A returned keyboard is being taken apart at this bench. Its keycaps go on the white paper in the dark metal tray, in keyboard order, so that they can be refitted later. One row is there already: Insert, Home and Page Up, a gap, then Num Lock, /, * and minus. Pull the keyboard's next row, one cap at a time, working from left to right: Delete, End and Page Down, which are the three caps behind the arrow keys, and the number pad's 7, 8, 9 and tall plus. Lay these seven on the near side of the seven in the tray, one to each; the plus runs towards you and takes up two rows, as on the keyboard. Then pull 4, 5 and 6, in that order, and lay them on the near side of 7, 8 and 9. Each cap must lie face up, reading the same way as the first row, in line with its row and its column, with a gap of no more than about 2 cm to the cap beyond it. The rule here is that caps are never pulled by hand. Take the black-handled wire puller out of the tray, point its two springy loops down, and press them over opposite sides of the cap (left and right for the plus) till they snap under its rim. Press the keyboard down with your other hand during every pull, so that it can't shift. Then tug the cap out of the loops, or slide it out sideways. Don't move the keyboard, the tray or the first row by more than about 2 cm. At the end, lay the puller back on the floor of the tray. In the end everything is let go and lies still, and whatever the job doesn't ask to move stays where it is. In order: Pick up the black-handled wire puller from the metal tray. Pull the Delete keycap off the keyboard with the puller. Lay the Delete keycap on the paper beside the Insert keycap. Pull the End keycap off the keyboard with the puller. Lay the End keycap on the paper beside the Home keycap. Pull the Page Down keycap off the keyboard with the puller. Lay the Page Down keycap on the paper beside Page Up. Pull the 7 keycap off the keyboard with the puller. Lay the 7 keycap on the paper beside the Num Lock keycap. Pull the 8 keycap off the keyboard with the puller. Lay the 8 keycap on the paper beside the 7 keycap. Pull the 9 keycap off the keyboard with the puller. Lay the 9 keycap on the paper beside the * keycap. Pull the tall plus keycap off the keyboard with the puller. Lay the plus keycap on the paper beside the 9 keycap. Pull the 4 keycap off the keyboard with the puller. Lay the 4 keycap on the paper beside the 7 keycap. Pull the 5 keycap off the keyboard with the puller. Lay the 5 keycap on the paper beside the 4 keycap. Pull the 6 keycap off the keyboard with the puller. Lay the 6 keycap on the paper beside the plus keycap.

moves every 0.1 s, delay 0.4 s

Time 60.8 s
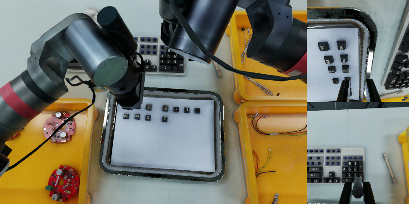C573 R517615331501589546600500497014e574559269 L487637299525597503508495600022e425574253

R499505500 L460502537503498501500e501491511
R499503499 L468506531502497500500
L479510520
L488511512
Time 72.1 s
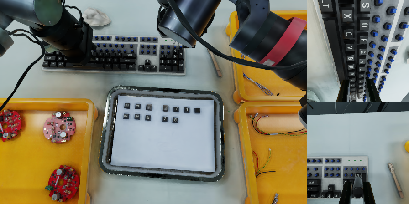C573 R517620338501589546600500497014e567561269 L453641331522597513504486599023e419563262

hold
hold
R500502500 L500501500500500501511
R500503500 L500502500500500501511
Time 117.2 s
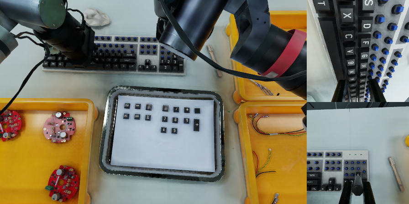C573 R516621333501589546600500497014e569563267 L453643331522597513504486599033e421563263

R501505499 L500503498
R500502499 L500503498
L500503498
L500503498
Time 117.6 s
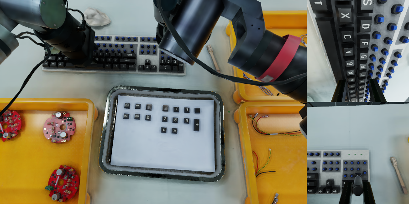C573 R516625333501589546600500497014e569564266 L453643331522597513504486599034e421563263

R500498500 L500503498
R500495500 L500503498
R500485500 L500503498
R500476501 L500503498
R499473499 L500503498
R499475493500501502490 L500503498
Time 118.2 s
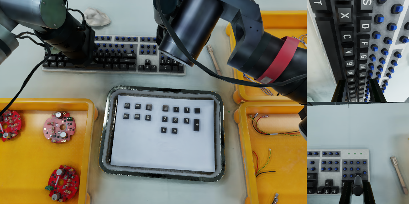C573 R516625333502589546600500497014e569564266 L453643331522597513504486599034e421563263

R497483477501501506490 L500495498
R496491465501501509490 L500487498
R496502449500501511490 L500477497
R495504442501501513490e526526458 L503472494
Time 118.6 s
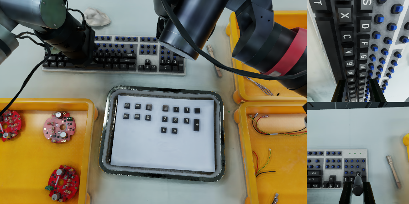C573 R516616331501589545600501496014e572564266 L453643331522597513504486599034e420563263

R495507433501500514490e526527448 L512480481499500499500
R495506431501502515490 L519489470498501499500
R494507431500501515490 L526496458497502500500
R494507432500501515490 L530497452497501499500
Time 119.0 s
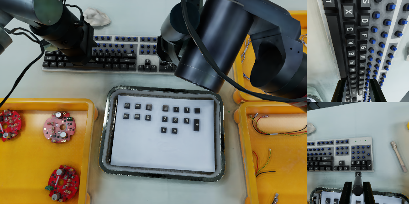C573 R514615311487587547598517495014e581569255 L454635329521597513504486599034e417563261

R496506440500501512490 L536498444496502498500
R496506446499500511490e515500441 L538498440496502499500e505521476
R498504462499500508490e510498453 L540498439496502499500e511523476
R500504473499501505490 L541497439496502498500
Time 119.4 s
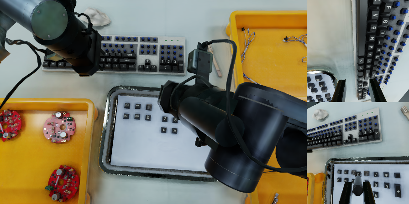C573 R511617287471582549593536494014e590576235 L464631316523597510504489599034e413565256

R499500489 L538497443496502498500
R500500495 L536497447496502498500
L530502456497501499500
L527507463498501499500
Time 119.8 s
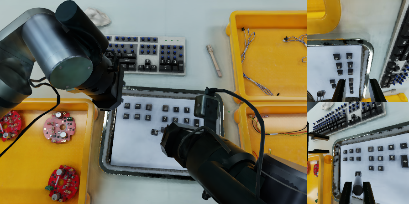C573 R510619267460577550586550493014e596576214 L482630288525597503506495600034e416574247

L519514476
L514518486
L507518494
L505516497
